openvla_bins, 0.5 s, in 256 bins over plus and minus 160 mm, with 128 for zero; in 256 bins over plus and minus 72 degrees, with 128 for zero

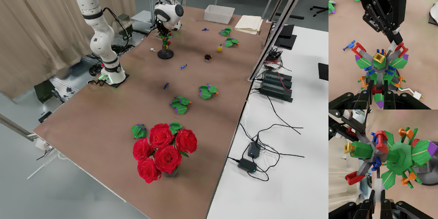R -37 -638 1248, -37 -8 92, 58 76 30, 14. L 12 -745 1289, -4 92 38, -99 -9 10, 19. Camera 866, -3 -60 -80

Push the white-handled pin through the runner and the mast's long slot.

132 124 131 128 128 128 0 128 128 128 128 128 128 1
